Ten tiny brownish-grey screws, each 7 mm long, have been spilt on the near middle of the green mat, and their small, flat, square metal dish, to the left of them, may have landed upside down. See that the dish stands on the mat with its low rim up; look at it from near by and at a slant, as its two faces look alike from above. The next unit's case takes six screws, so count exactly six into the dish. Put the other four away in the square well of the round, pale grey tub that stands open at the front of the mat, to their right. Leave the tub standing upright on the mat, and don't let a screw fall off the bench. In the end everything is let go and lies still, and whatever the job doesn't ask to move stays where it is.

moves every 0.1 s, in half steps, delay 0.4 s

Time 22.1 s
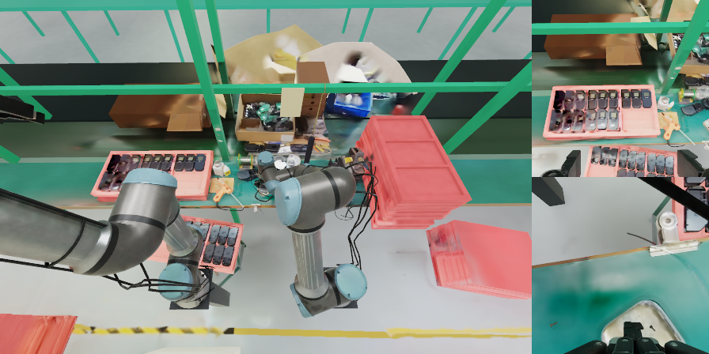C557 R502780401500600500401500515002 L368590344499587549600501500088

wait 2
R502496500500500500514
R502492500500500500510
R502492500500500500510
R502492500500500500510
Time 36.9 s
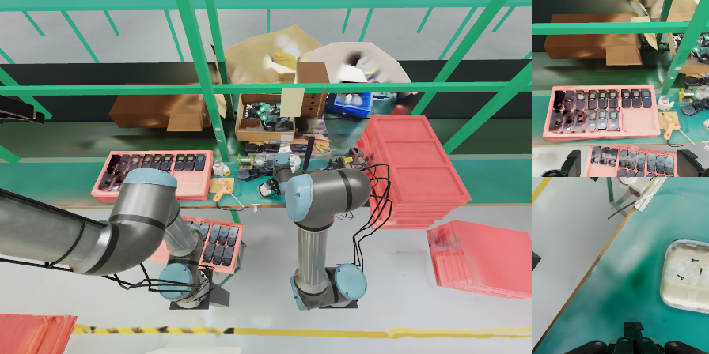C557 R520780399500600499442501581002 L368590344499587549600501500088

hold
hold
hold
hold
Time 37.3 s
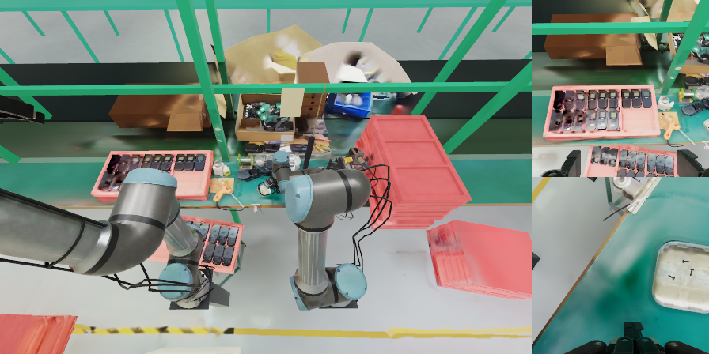C557 R519779400500600499442500581002 L368590344499587549600501500088

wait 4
R480504507500504500498
R433508520500516500498
R386514534500526500498
R372516533500528500498
R396514524500522500498
R429510514500514500498
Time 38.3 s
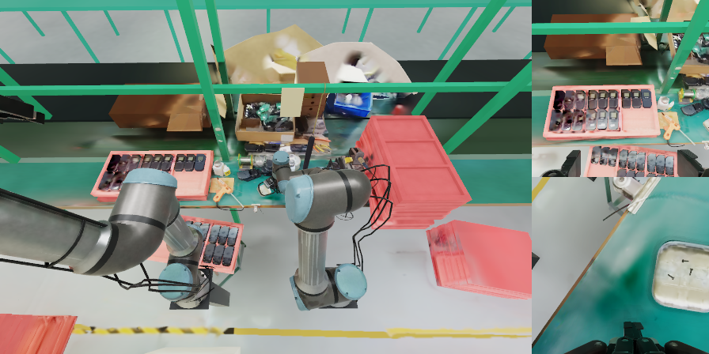C557 R519779401500600500442500582002 L368590344499587549600501500088

R460506508500508500498
R478504503
R488502501
R494502500
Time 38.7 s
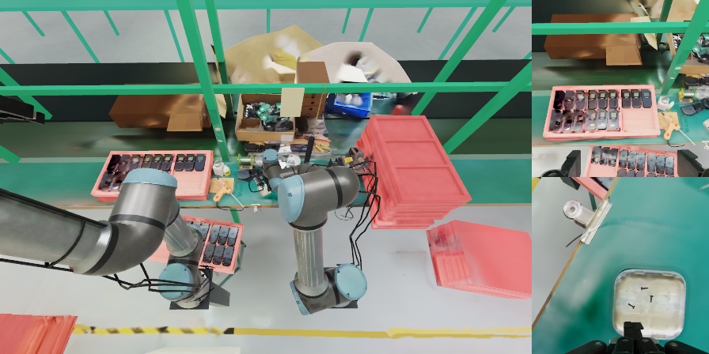C557 R506780404500600500451500587002 L368590344499587549600501500088

hold
hold
hold
hold
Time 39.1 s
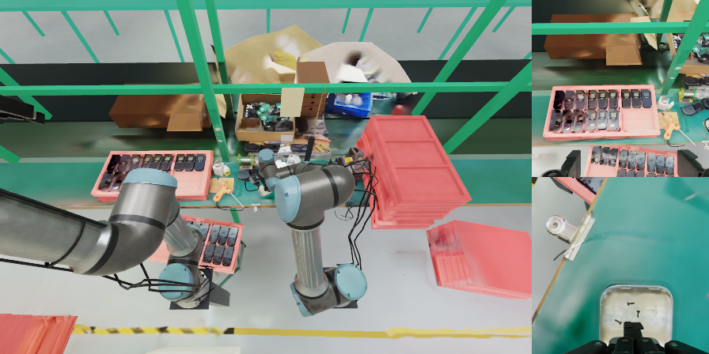C557 R502781405500600500453500588002 L368590344499587549600501500088

hold
hold
hold
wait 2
R500496502
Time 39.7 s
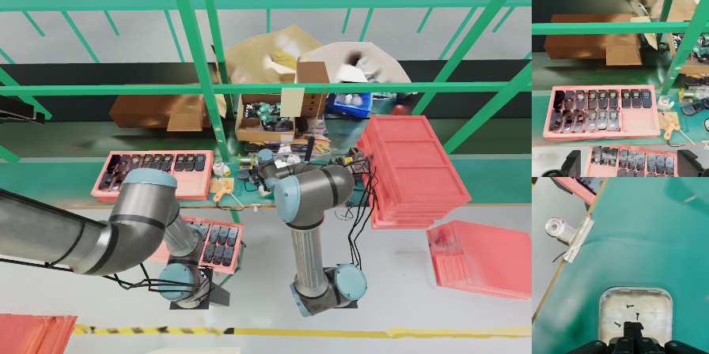C557 R502781405500600500453500588002 L368590344499587549600501500088

hold
hold
hold
hold
hold
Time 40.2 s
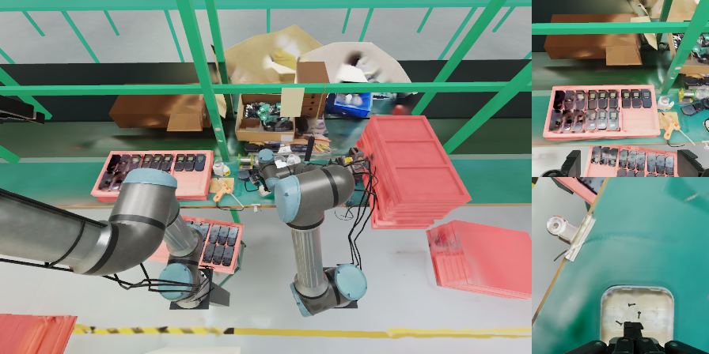C557 R502781405500600500453500588002 L368590344499587549600501500088

R500498500500500500514
R500494500500500500511
R500494500500500500511
R500494500500500500511
hold
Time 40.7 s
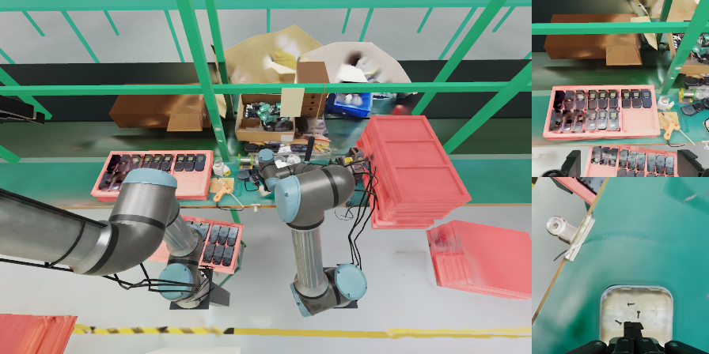C557 R502781405500600500453500588002 L368590344499587549600501500088

hold
hold
hold
hold
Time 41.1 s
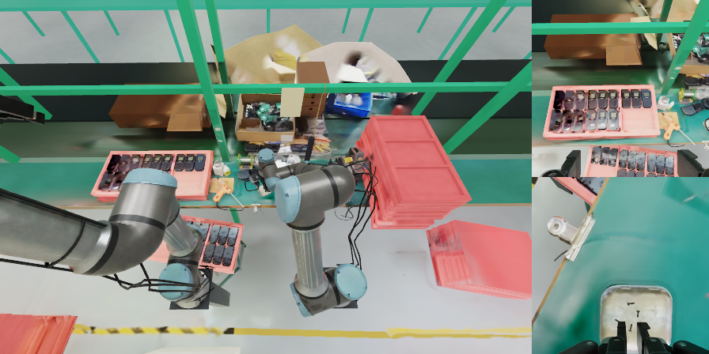C557 R502780405500600500453500588013 L368590344499587549600501500088

hold
R546500505500504500500
R648498508500514500500
R744496500500524500500
R723496497500522500500
R711496486500522500500
R643498484500516500500
R591500487500510500500
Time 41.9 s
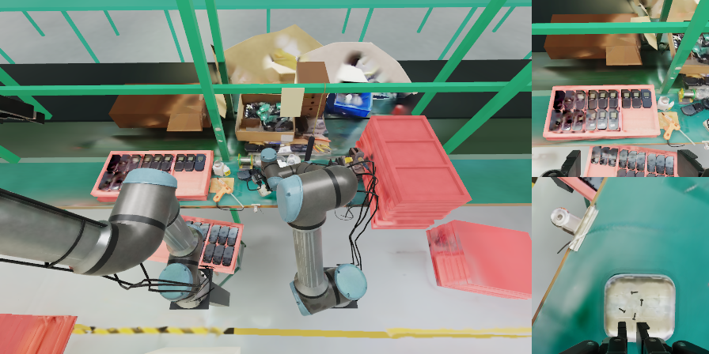C557 R508780406500600500455500589013 L368590344499587549600501500088

R551500491
R524502495
R510502497
R504502498
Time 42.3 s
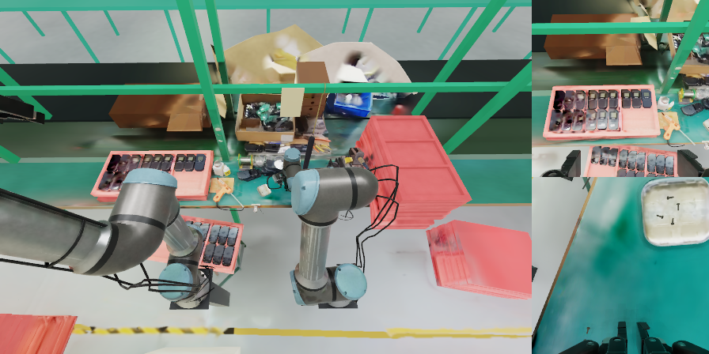C557 R534779405500600500463500593013 L368590344499587549600501500088

hold
hold
hold
hold
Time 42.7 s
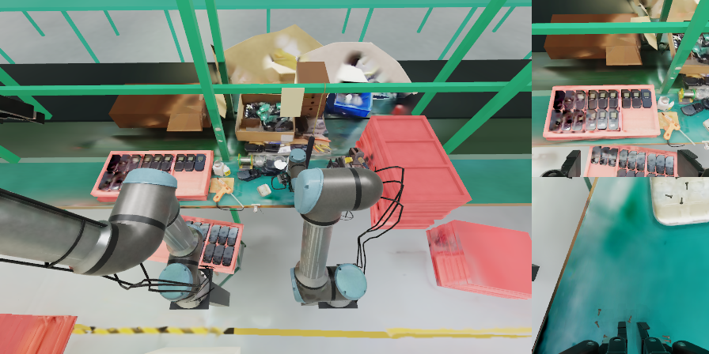C557 R538779404500600500465500594013 L368590344499587549600501500088

R494506498
R488512497
R486516495
R486520495
R490522495
R492518496
R496516498
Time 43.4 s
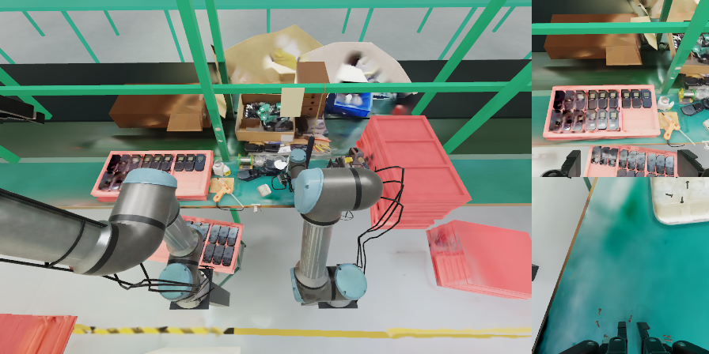C557 R538779404500600500465500594013 L368590344499587549600501500088

R496512498
R498510498
R498508498
R498506498
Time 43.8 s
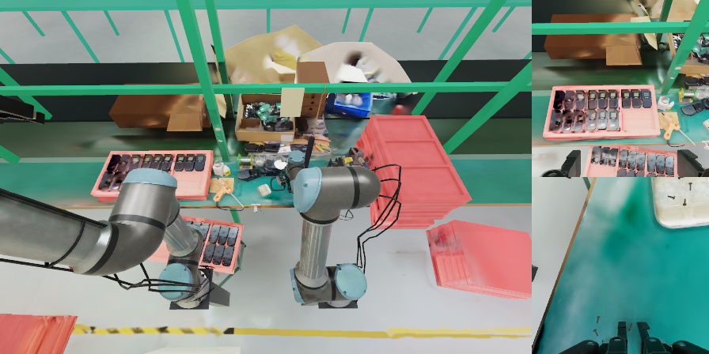C557 R537782404500600500465500594013 L368590344499587549600501500088

R498504498498500500487
R498504498498500500487
R498504498498500500487
hold
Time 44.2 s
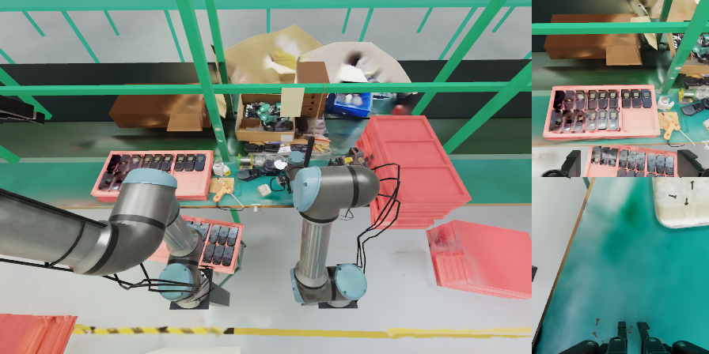C557 R537782404500600500465500594013 L368590344499587549600501500088

hold
hold
R500494502
R498486502
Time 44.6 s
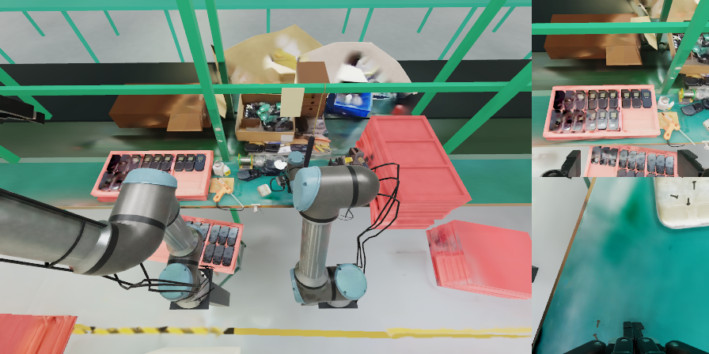C557 R536783403500600500465500594002 L368590344499587549600501500088

R493480512
R491472520
R486468529
R489474525
R491480520
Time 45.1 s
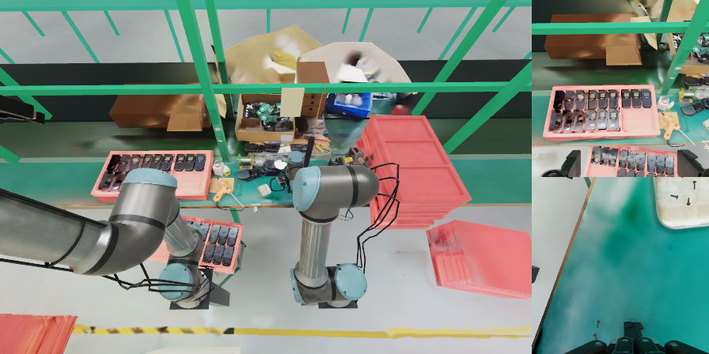C557 R536783403500600499465501594002 L368590344499587549600501500088

R495486512
R498490508
R500494504
hold
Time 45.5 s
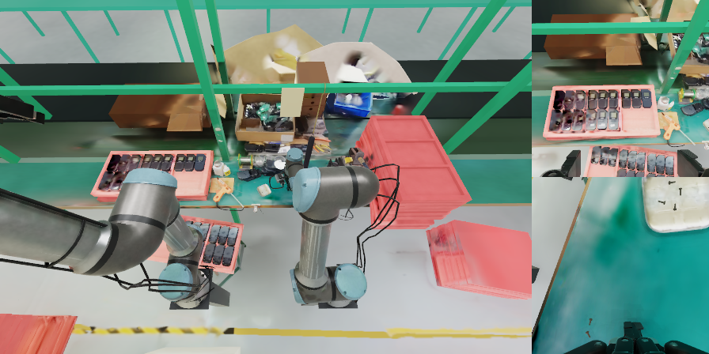C557 R535780406500600499465501594002 L368590344499587549600501500088

hold
hold
hold
hold
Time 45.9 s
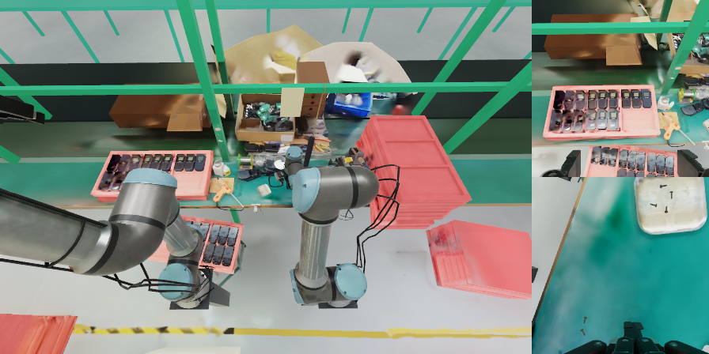C557 R534779407500600499465501594002 L368590344499587549600501500088

hold
hold
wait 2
R456502508500490500498
R353508518500466500498
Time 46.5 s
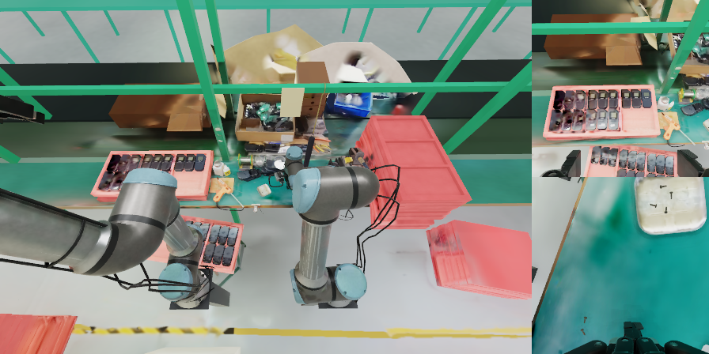C557 R534779407500600500465500594002 L368590344499587549600501500088

R249514516500444500498
R269514513500448500498
R272514499500450500498
R342510493500466500498
R398508492500478500498
R442504495500488500498
R470504496
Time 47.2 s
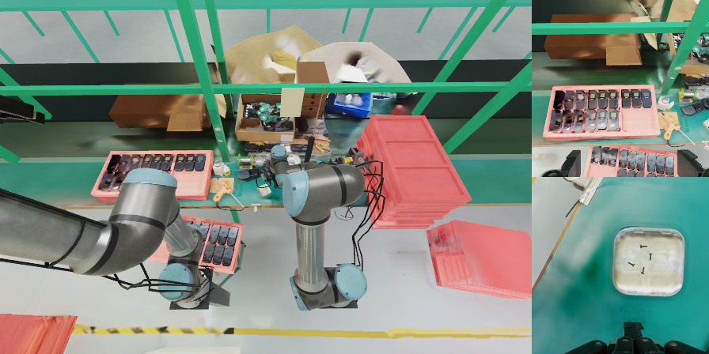C557 R513780409500600500449500586002 L368590344499587549600501500088

R486502497
R492502500
R496502500
hold
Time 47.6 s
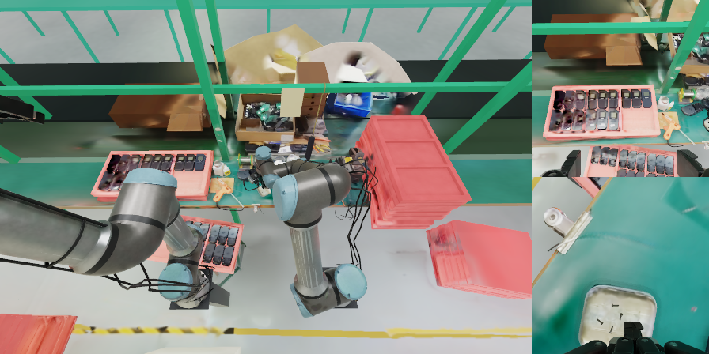C557 R498781409500600500440500580002 L368590344499587549600501500088

hold
hold
hold
R502494500500500500514
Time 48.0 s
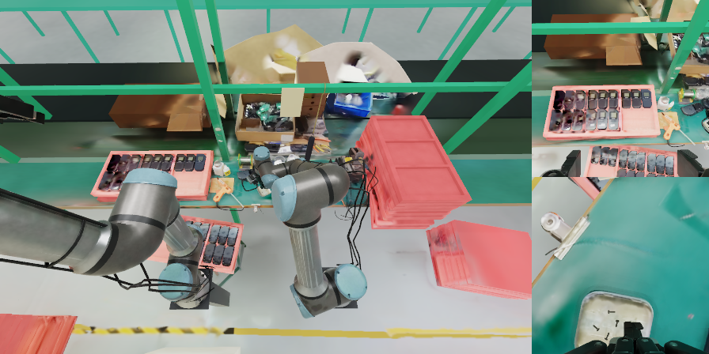C557 R497781409500600500439500580002 L368590344499587549600501500088

R502492500500500500510
R502492500500500500510
R502490500500500500510
R502492502
R502494502
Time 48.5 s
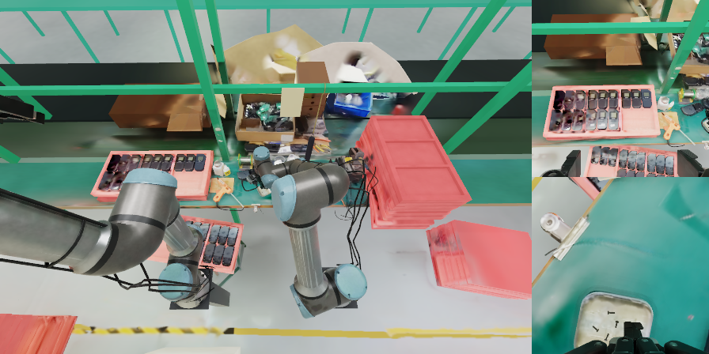C557 R497781409500600500439500579002 L368590344499587549600501500088

R500494502
R500494502
R500496502
hold
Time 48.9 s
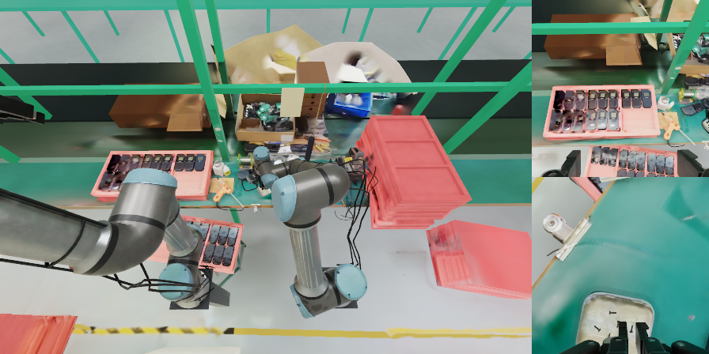C557 R497781408500600499439501579011 L368590344499587549600501500088

hold
hold
hold
hold
R506500500
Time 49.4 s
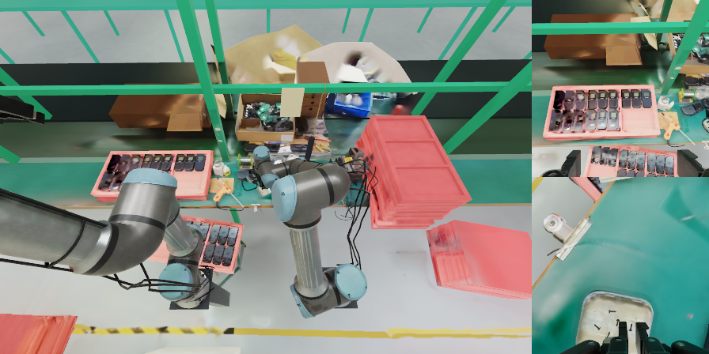C557 R497780408500600500439500579011 L368590344499587549600501500088

R520500501500494500500
R542500502500486500500
R568500500500478500500
R594498499500468500500
R616498495500462500500
R633498489500454500500
R645498484500450500500
R649498478500448500500
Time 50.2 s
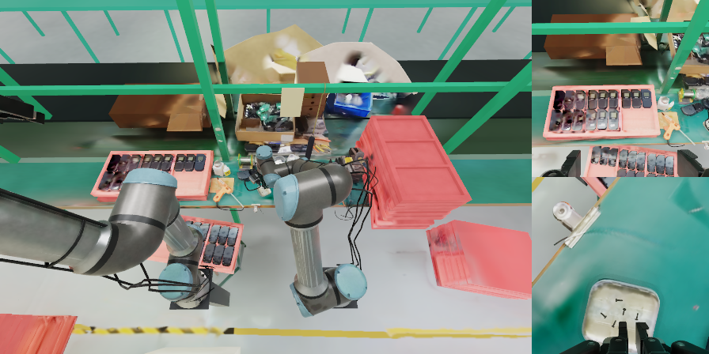C557 R501780409500600500436500576011 L368590344499587549600501500088

R648500472500448500500
R640500468500448500500
R628500467500452500500
R612500466500456500500
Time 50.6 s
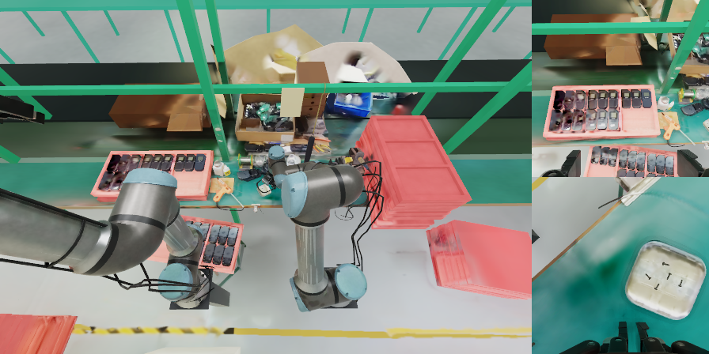C557 R516779408500600500423500564011 L368590344499587549600501500088

R592500469500464500500
R567502476500474500500
R543502482500482500500
R525502489500490498500
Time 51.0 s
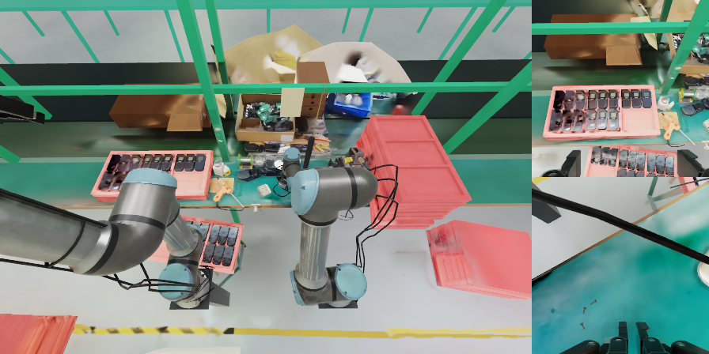C557 R533779405500600500411500546011 L368590344499587549600501500088

R512502493
R506500496
R502500496
R502500498
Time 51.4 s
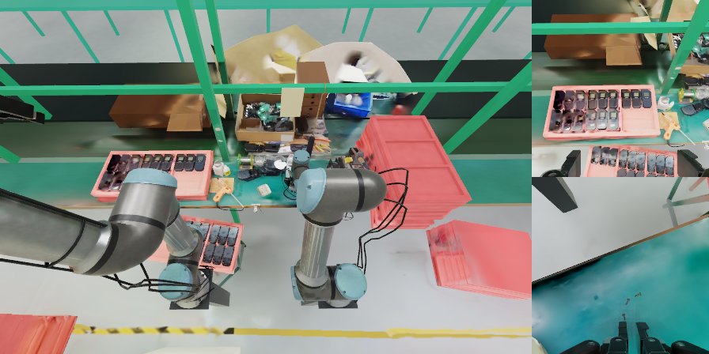C557 R543779402500600500406500535011 L368590344499587549600501500088

hold
hold
hold
R496508494
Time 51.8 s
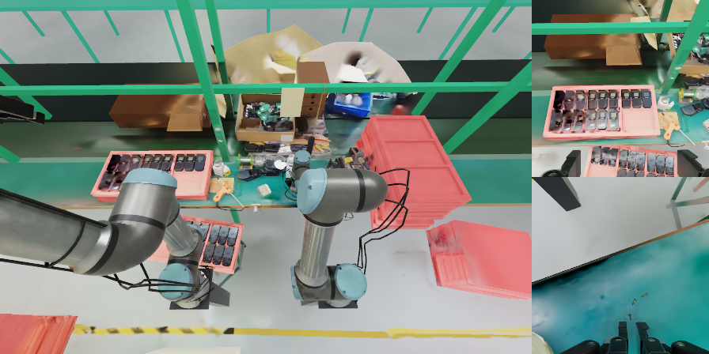C557 R544779402500600500406500533011 L368590344499587549600501500088

R495514490
R495518488
R495520488
R495522490
R496518494
R496516496
R498512498
R498510498
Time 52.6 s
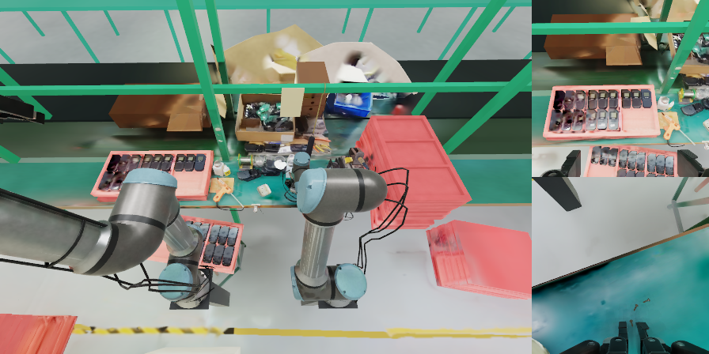C557 R543781400501600500406500533011 L368590344499587549600501500087

R498508498
R498506500
R498504500500500502488
R498504500500500502488
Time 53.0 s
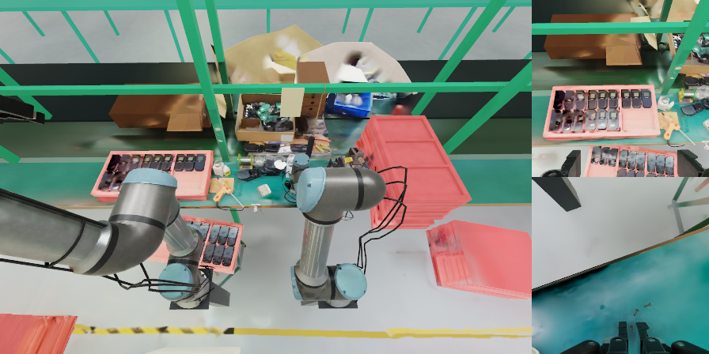C557 R543782400501600500406500533011 L368590344499587549600501500087

R498502500500500502488
hold
hold
hold
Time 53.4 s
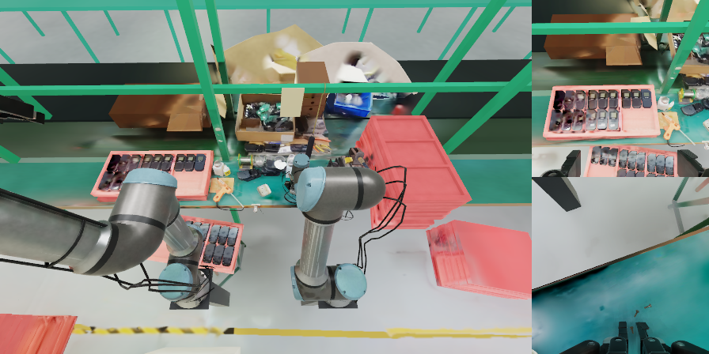C557 R543783400500600500406500533011 L368590344499587549600501500087

R500494500
R498488500
R490480501
R480474505
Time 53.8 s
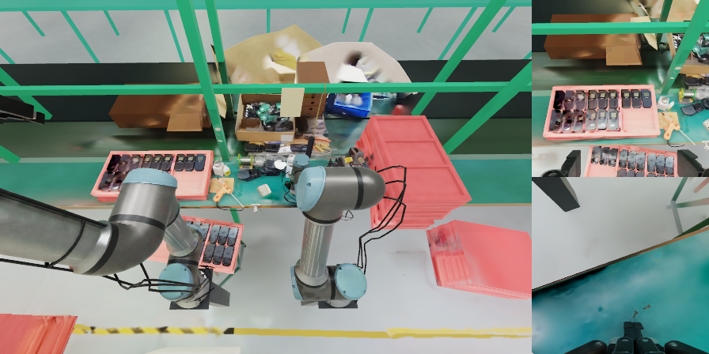C557 R543783400500600500406500533002 L368590344499587549600501500087

R471468508
R473472509
R480480507
R488486505
R494490504
R496492502
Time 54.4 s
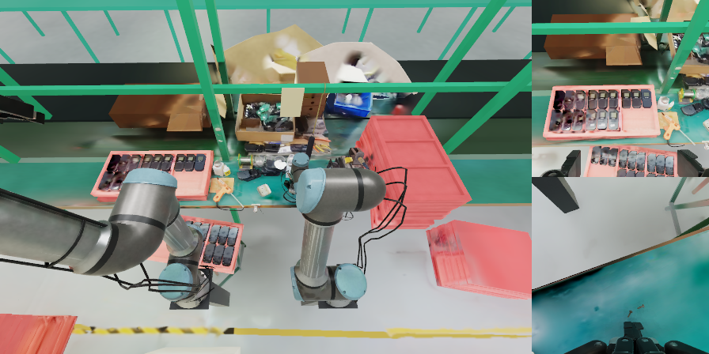C557 R541781400500600500406500533002 L368590344499587549600501500087

R498494502
R498496502
hold
hold
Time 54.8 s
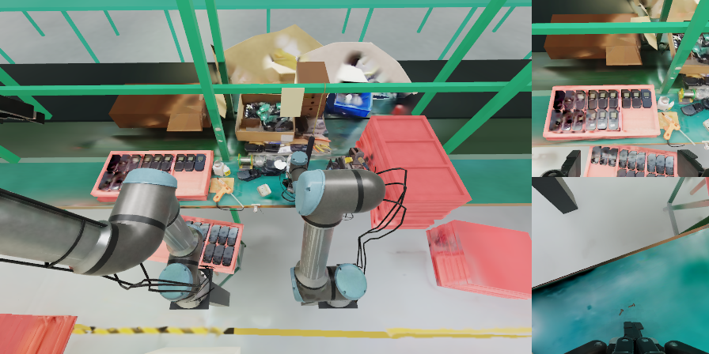C557 R539779400500600500406500533002 L368590344499587549600501500087

hold
hold
hold
R496500502500502500498
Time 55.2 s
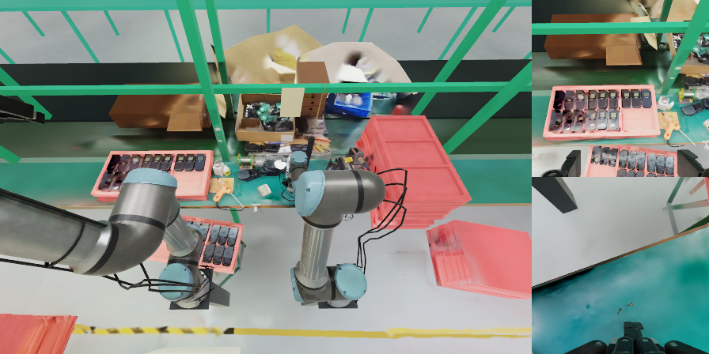C557 R539779401500600500406500533002 L368590344499587549600501500087

R484502505500510500498
R463502512500520500498
R441504521498530500498
R418508525498542500498
R398508530498550500498
R382510531498558500498
R370510529500562500498
R364512524500564500498
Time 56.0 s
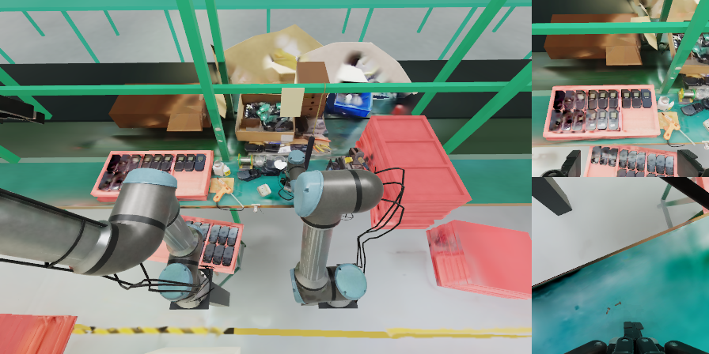C557 R535778402500600500408500540002 L368590344499587549600501500087

R367512519500562500498
R377512513500556500498
R395510508498546500498
R422510504498534500498
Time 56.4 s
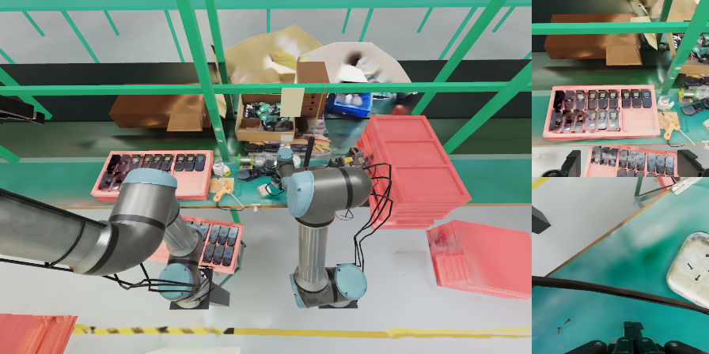C557 R522779406500600500420500560002 L368590344499587549600501500087

R448508501498522500498
R470506500498514500498
R484504499500508500498
R492504500
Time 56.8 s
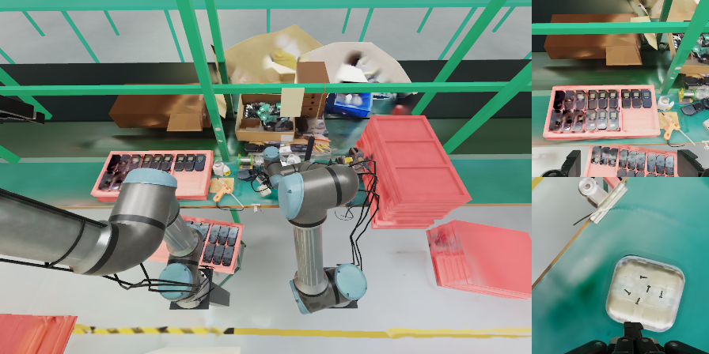C557 R507780408500600500436500577002 L368590344499587549600501500087

R496504498
R498504500
hold
hold
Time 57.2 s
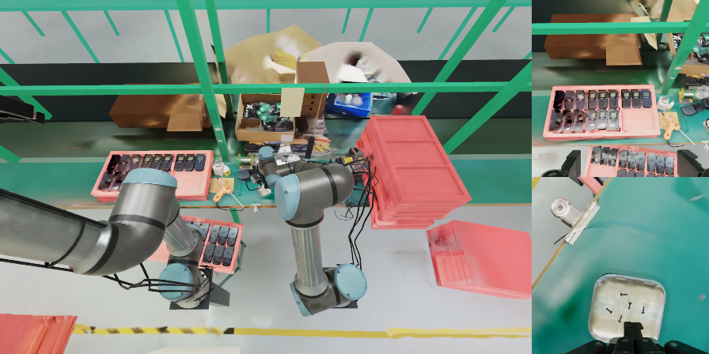C557 R502780409500600500442500581002 L368590344499587549600501500087

hold
hold
hold
hold
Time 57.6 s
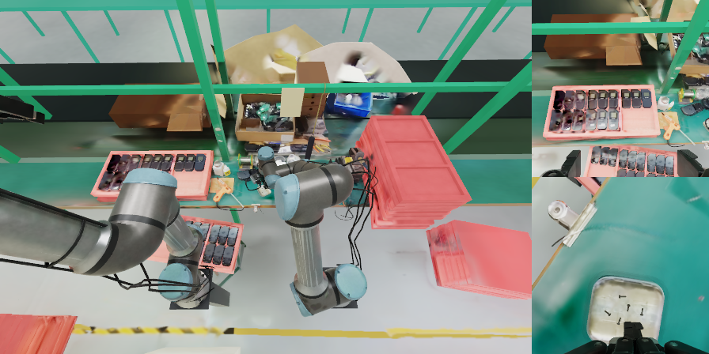C557 R502781409500600500443500582002 L368590344499587549600501500087

R500496500500498500514
R500492500500498500510
R500492500500500500510
R500492500500500500510
R500492500
R500492500
